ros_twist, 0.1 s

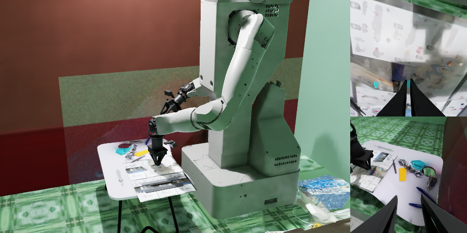R 272 -275 180, 81 31 -50, 35 -94 0, 39. L 395 1 20, -1 0 -100, -21 98 1, 6. Camera 894 1714 926, -31 -89 -34, -94 33 0

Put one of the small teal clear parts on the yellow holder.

right_twist: {linear: {x: 0.000, y: 0.000, z: 0.000}, angular: {x: 0.00, y: 0.00, z: 0.00}}
right_gripper: {position: 0.040}
left_twist: {linear: {x: 0.051, y: -0.176, z: 0.052}, angular: {x: -0.06, y: 0.00, z: 0.16}}
left_gripper: {position: 0.000}
